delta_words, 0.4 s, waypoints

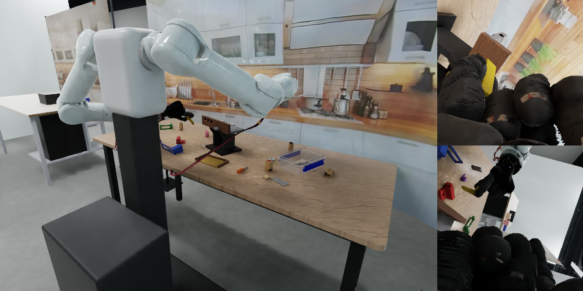R 55 132 1163, -97 -17 -15, 20 -38 -90, 60, tips -26 -114 197, -25 -189 196, 6 -121 123, 17 -127 123, 27 -118 106. L -158 315 1300, 63 68 38, 74 -67 -2, 11, tips 3 124 193, -7 150 197, 3 115 136, 20 117 137, 34 114 113. Camera 485, 0 34 94, 100 0 0

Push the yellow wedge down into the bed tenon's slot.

R right 0 tipaway 0 open 2t501500500i501501500 L right 46 up 23 near 34 tipaway 20 cw 15 tipleft 8 close 11t500500500i500500500m500500500l500500500
